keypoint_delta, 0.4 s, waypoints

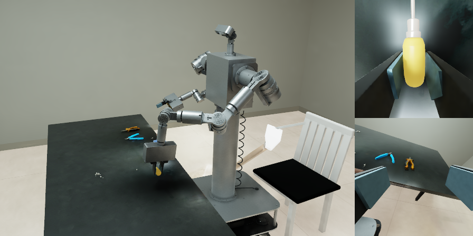R -120 728 2180, -88 37 -31, -42 -27 87, 82. L -98 784 1388, -12 99 4, 91 10 40, 25. Camera 854, 0 34 94, 100 0 0

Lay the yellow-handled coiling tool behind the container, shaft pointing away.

R501502500 L489469547461496501517502507
